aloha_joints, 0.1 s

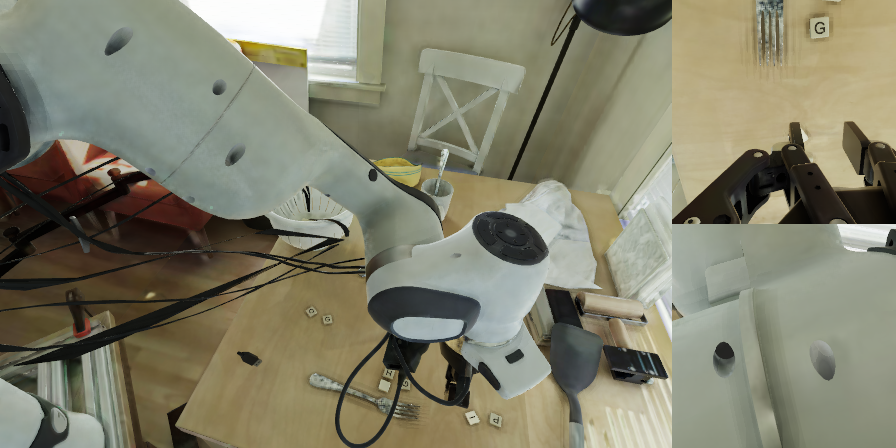R joints 0 31 -23 -110 17 142 18, 593 -246 105, 6 -4 -100, 77 63 2, 35. Camera 319 -344 683, 37 62 -70, 85 -52 -1
[-0.002, 0.535, -0.410, -1.926, 0.296, 2.473, 0.312, 0.40]

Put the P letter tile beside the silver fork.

[-0.152, 0.825, -0.371, -1.489, 0.337, 2.264, 0.320, 0.40]
